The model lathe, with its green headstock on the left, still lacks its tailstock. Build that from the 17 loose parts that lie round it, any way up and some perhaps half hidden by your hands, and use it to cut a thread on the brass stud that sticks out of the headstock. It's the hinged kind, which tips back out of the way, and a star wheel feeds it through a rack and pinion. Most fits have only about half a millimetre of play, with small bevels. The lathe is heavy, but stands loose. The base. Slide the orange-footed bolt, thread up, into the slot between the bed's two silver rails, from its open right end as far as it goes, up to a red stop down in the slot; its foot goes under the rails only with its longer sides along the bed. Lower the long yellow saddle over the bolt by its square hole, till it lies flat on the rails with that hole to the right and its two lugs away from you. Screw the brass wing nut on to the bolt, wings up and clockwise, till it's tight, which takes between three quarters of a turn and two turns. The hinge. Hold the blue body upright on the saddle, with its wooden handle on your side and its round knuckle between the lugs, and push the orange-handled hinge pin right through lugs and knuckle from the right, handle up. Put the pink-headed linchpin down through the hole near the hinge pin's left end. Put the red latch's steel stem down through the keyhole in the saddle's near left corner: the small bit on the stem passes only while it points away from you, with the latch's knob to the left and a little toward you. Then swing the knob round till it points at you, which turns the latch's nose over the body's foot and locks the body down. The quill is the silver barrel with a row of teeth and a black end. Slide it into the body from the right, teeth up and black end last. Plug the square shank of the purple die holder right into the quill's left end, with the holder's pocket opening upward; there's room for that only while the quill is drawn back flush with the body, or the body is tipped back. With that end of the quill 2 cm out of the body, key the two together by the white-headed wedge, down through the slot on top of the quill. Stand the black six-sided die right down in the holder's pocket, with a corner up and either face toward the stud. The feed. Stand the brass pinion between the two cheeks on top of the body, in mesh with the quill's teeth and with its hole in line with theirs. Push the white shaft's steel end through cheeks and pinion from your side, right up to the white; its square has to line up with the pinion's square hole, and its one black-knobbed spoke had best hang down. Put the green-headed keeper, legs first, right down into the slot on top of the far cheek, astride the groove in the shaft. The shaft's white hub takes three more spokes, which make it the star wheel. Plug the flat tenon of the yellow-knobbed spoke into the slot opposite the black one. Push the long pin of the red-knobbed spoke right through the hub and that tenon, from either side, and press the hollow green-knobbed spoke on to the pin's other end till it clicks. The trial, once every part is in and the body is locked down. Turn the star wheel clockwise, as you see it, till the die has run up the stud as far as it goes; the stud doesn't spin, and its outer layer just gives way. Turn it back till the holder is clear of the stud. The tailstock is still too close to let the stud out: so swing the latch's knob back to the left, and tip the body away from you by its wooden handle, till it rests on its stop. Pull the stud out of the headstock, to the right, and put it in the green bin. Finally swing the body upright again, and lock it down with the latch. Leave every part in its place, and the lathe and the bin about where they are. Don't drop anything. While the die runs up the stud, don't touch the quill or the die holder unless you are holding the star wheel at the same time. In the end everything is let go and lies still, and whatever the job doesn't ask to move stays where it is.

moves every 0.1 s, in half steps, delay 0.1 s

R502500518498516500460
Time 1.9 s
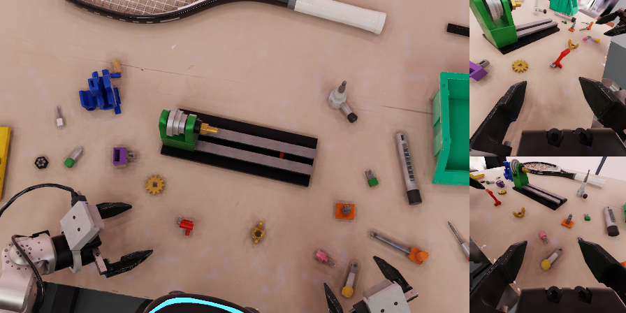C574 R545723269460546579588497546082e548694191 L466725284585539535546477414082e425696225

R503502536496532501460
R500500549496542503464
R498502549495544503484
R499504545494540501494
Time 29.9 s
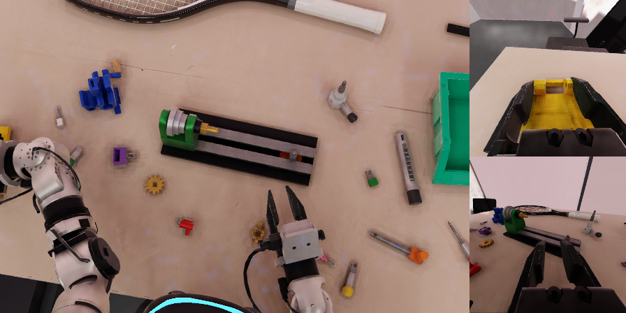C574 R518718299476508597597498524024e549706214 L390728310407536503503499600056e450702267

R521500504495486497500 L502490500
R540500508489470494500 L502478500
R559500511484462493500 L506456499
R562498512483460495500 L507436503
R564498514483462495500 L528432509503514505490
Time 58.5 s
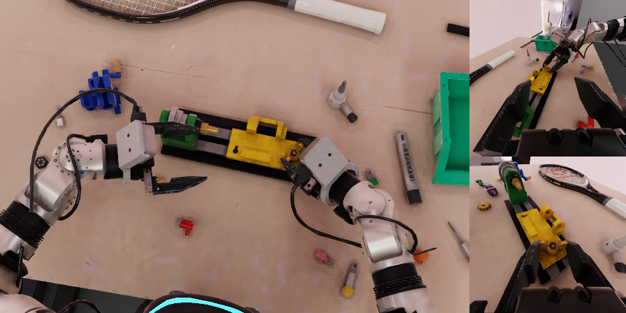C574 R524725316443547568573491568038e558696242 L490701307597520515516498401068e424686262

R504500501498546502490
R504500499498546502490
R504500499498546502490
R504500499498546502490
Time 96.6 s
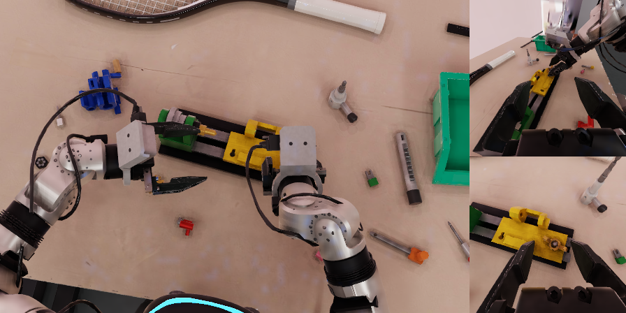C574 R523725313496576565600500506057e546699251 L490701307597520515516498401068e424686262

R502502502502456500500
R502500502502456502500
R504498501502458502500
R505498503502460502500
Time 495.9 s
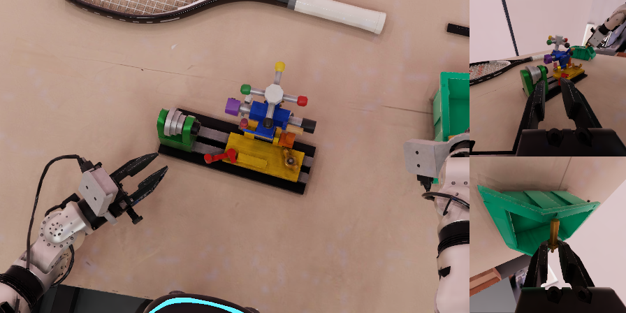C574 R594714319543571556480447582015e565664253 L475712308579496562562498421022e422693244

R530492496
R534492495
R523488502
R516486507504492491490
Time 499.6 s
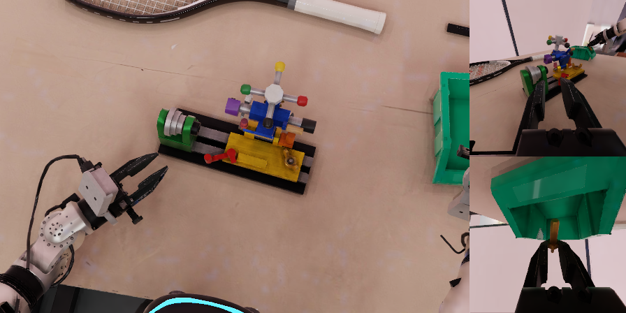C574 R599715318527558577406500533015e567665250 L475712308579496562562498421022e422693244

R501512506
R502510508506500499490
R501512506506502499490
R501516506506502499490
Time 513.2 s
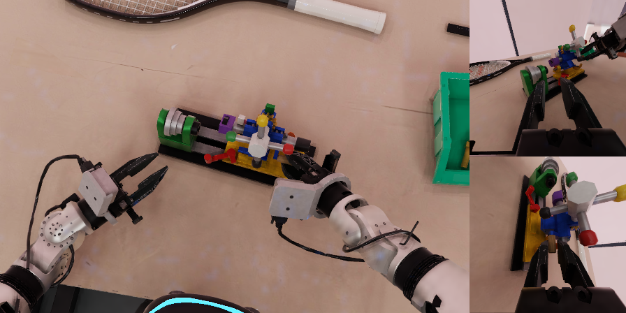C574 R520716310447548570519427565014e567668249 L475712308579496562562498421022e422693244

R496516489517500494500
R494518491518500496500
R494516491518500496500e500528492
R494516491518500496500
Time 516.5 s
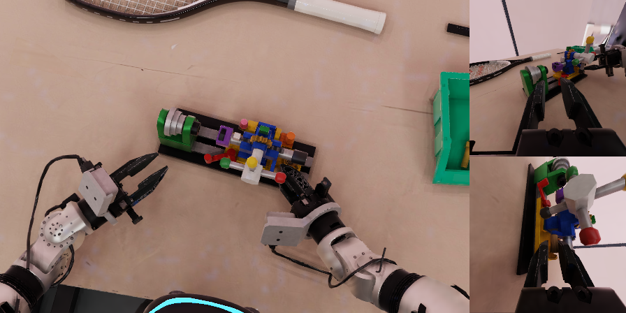C574 R519722307450531581513411543014e566677247 L475712308579496562562498421023e422693244

hold
hold
hold
L524518505496508509500
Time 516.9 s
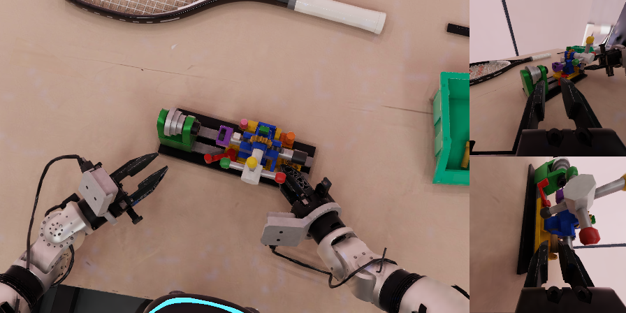C574 R519722307449531580513411543014e566677247 L475712308579496562562498421023e422693245

L547536509491518518500
R500500500 L546542507489520518500
R500500500500500500506 L548554505486522521500
R500500500500500500506 L555558507484524524500
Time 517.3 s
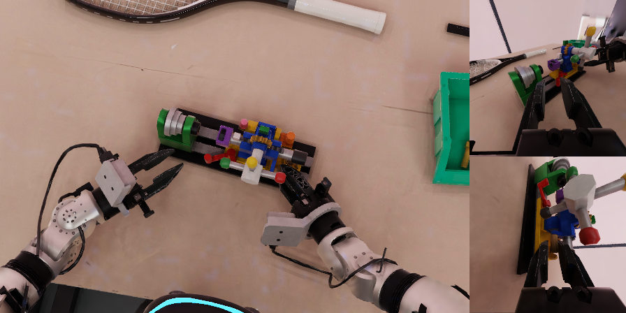C574 R519722307449532580513411543016e566677247 L482716310584505554554500416023e424694250

L544548505488518521500
R509492492 L520534498491508514500
R514488481 L503518495495502507500
R522482467499500504500 L502504500
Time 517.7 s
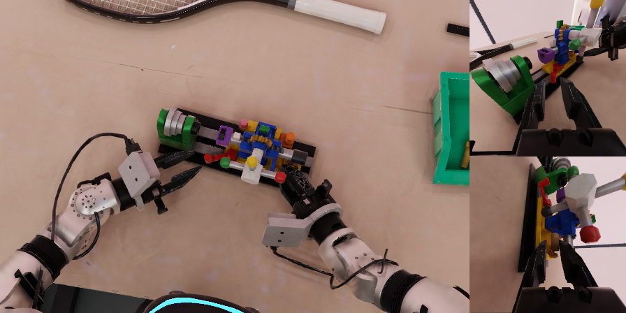C574 R521722307450532580513411543019e567676246 L487722311587515547547500412023e427696254

R520478459495498507500
R521480463487500517500
R514484471479502527500
R506494478472502534500
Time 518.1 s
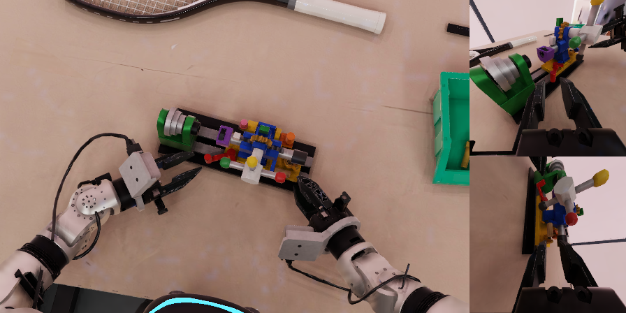C574 R526719301449533580517413547019e570671241 L487722311587516546547500412023e427696254

R501494484471504537500
R495496487473504536500
R495496487473506536500
R491496487475506538500
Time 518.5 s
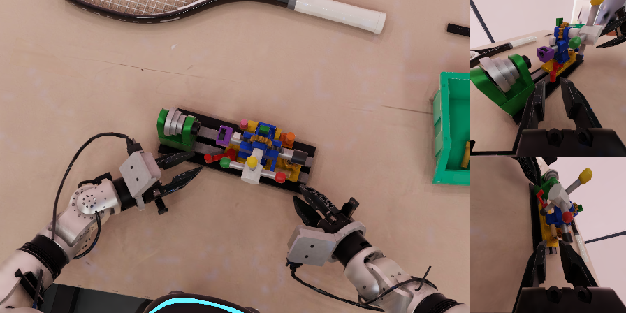C574 R525718297443536574534428561019e571670238 L487722311587516546547500412023e427695254

R492494489475506540500
R488494490477506539500
R484494493480506541500
R480494494482504540500
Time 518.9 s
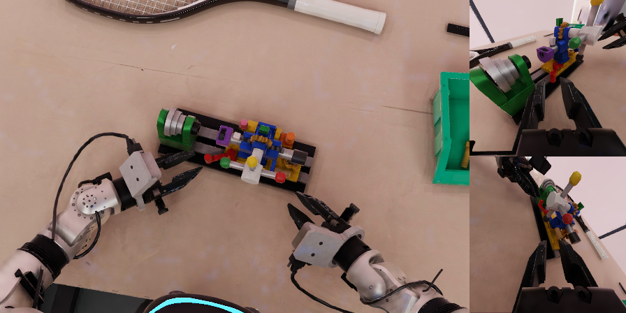C574 R523718294437533570551449570019e571671238 L487722311587516546547500412023e427695254

R481494496482506542500
R481494498484506542500
R481494498484508544500
R482496500486508544500e493540493
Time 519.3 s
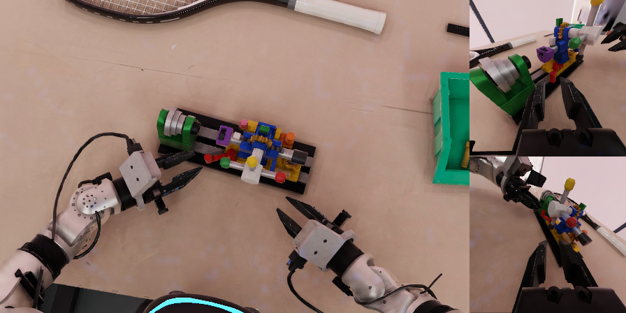C574 R519717292432526569561468572019e571674238 L487722311587516546547500412023e427695254

R482498502488508543500e490544492
R489494506496506529500
R492492510500506520500
R491500506499506515500
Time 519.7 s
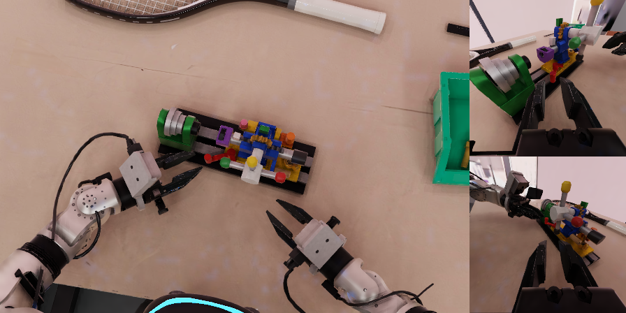C574 R516717292430515570569488572019e569681237 L487722311587516546547500412023e427695254

R487506505497506517500
R489508504497506517500
R489508504497506517500
R493506504498504513500
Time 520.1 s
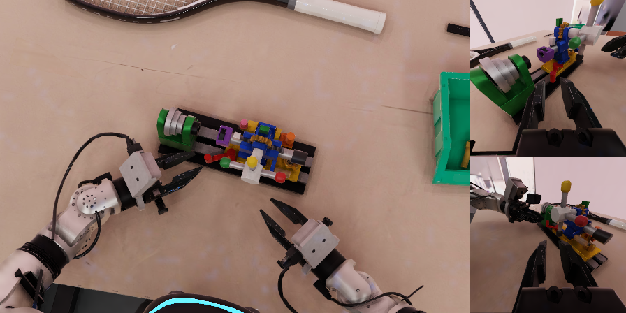C574 R513718292430510571571495570019e568684237 L487722311587516546547500412023e427695254

R496502503500504508500
hold
hold
hold
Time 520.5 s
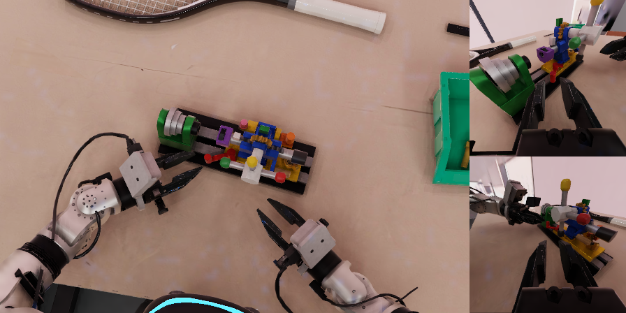C574 R512719293431508572572498569019e567686237 L487722311587516546547500412023e427695254

hold
hold
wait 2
L511502504
L518504509
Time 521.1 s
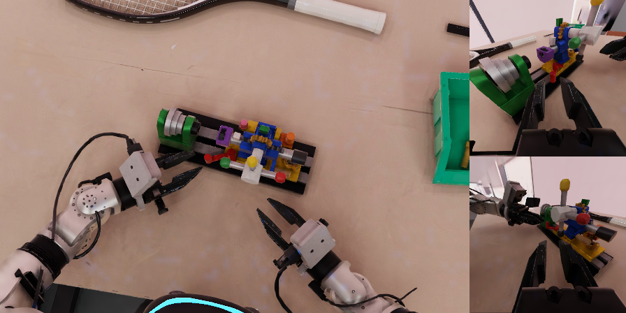C574 R512719293431507572572498569019e567686237 L488722311588516546546500411023e428696255

L520506510
L511510506
L509508504
L511506506
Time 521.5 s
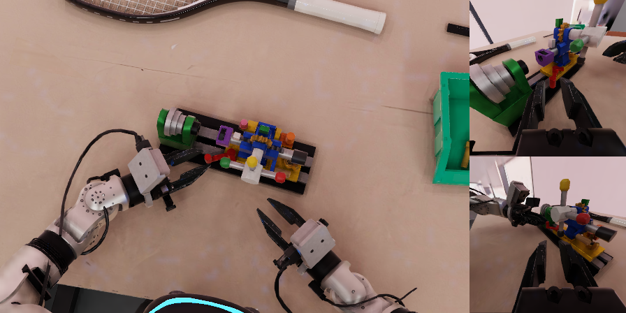C574 R512719293431507572572498569019e567686237 L491722312588516546546500411023e429697256

L514506509
L514508509
L512508508
L507506503498500500492
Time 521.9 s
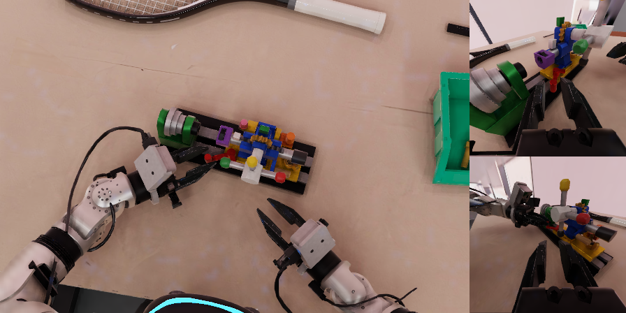C574 R512719293431507572572498569019e567686237 L493723314588515546546500411023e431698257

L504504501498500500492
L502502500500500500495
hold
hold
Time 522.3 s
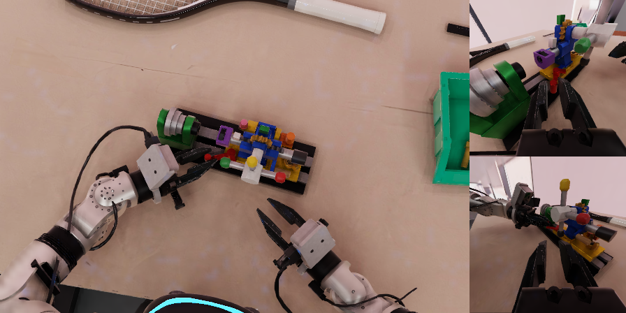C574 R512719293431507572572498569019e567686237 L494723314588516546546500411016e431698258

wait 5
L502500498498494498500
L501500494498488498500
L504500489498484498500
L506498489500482500500
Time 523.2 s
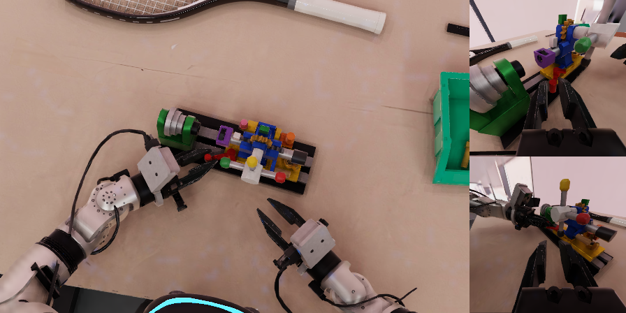C574 R512719293431507572572498569019e567686237 L494723313585515550550499414016e431698257

L506498489500482502500
L508500488500484502500
L508500488500484500500
L508500488500482500500
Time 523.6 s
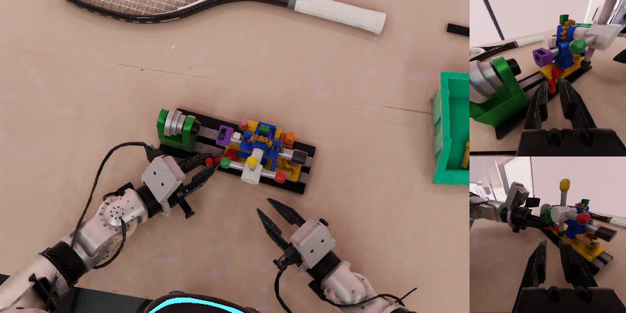C574 R512719293431507572572498569019e567686237 L494723312578516560561500421016e430699253

L510500488500482500500
L510500488500484500500
L510500488500484500500
L510502488500484502500
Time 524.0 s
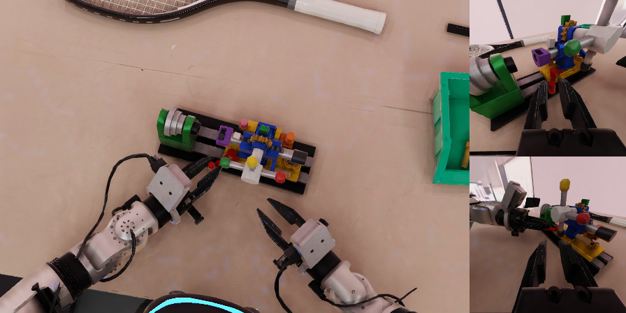C574 R512719293431507572572498569019e567686237 L495723311572515568569500427016e431701251

L512502487498484500500
L512502487498484500500
L512502487498482500500
L514502487500484502500
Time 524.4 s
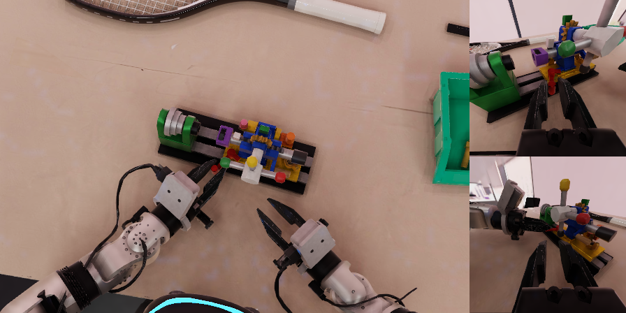C574 R512719293431507572572498569019e567686237 L497723310562515577578499437016e433703249

L514502487500484502500
L514502487500484502500
L514502489498484500500
L514502489498484500500
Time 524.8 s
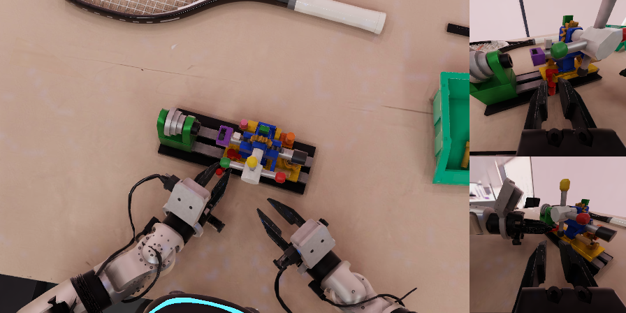C574 R512719293431507572572498569019e567686237 L498723309555515582583500445016e436705248

L510504490498490500500
L506502491
L505502493
L505502493
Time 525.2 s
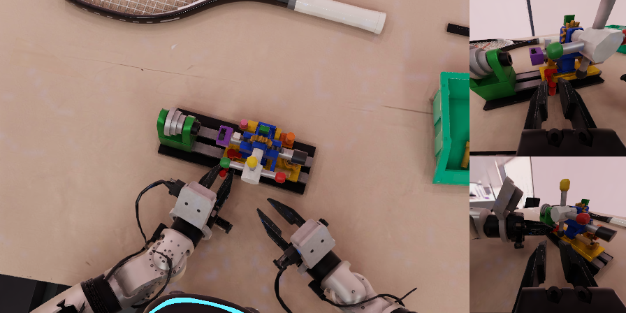C574 R512719293431507572572498569019e567686237 L499723309549515586587500451015e439707247

L507502493
L507500493
L505500493
L503500495
hold
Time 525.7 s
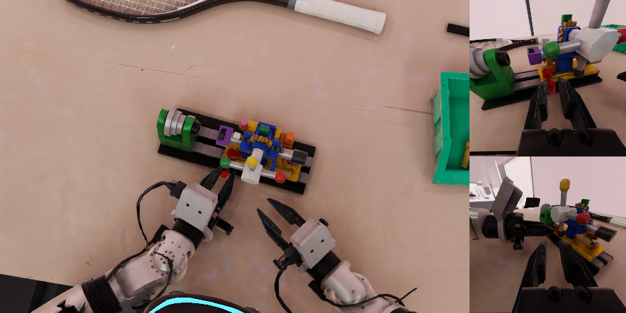C574 R512719293431507572572498569019e567686237 L500723308550516585587500450015e439707247

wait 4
L500500500500500500507
L500500500500500500507
L500500500500500500505
hold
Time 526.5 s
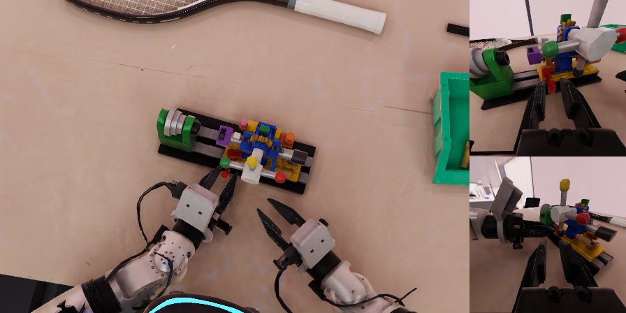C574 R512719293431507572572498569019e567686237 L500723308550516585586500450022e438707246

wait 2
L494494491
L491488484
L485482476
L487480476
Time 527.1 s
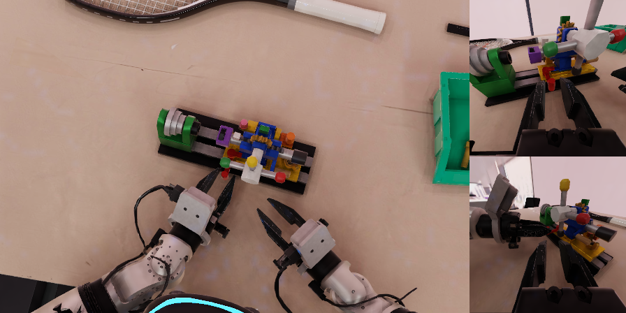C574 R512719293431507572572498569019e567686237 L498722306550516585587500450022e436706245

L481474467
L478468460
L474464454
L476462454
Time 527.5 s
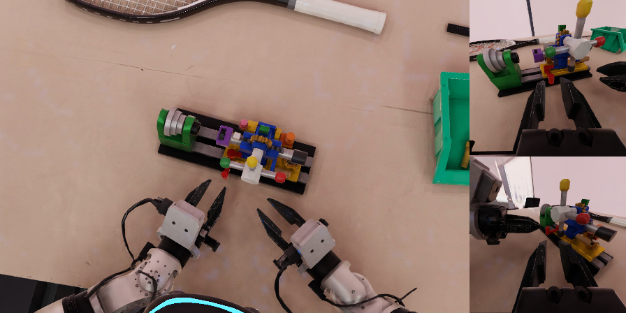C574 R512719293431507572572498569019e567686237 L494718299549517585587500450022e432704241

L486474470
L495484487
L500496498
hold
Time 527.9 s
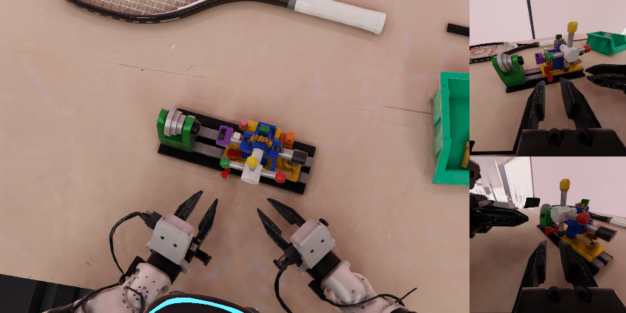C574 R512719293431507572572498569019e567686237 L493714295550515585586499450022e429701238

hold
hold
hold
hold
hold
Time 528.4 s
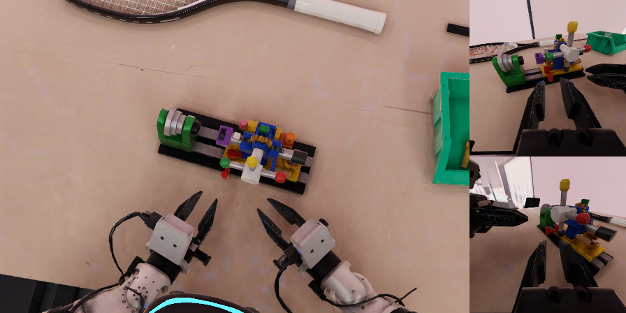C574 R512719293431507572572498569019e567686237 L493714295550516585586500450022e428701238

hold
hold
hold
hold
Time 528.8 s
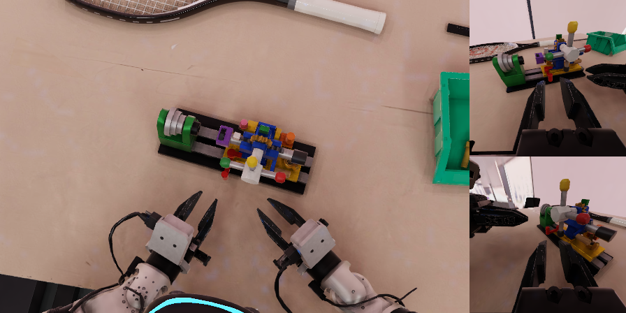C574 R512719293431507572572498569019e567686237 L492714295550516585587500450022e428701238

hold
hold
hold
hold
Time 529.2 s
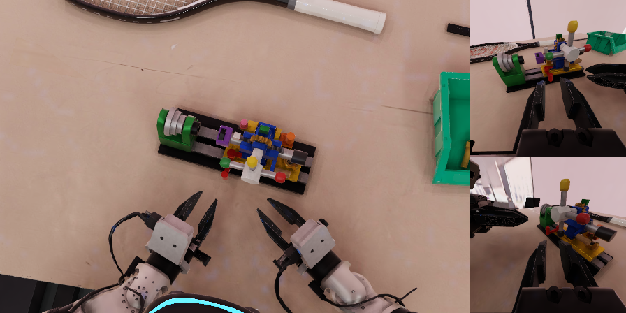C574 R512719293431507572572498569019e567686237 L492714295550516585587500450022e428701238

hold
hold
hold
hold
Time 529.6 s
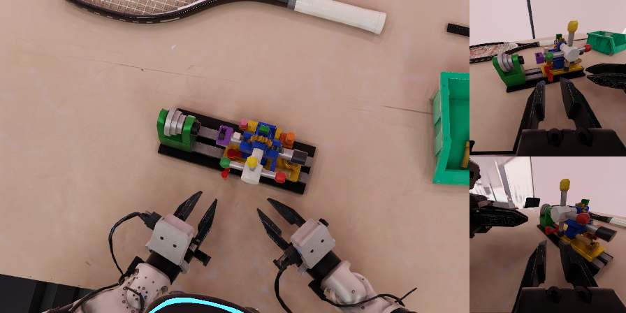C574 R512719293431507572572498569019e567686237 L492714295550516585587500450022e428701238

done
